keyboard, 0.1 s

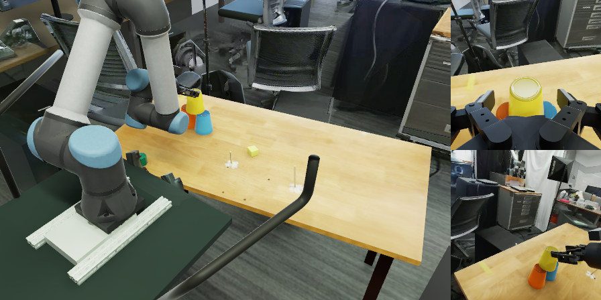R -142 721 1320, 51 52 69, 81 0 -59, 85. Camera 909, 0 61 79, 100 0 0

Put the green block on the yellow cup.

> x1
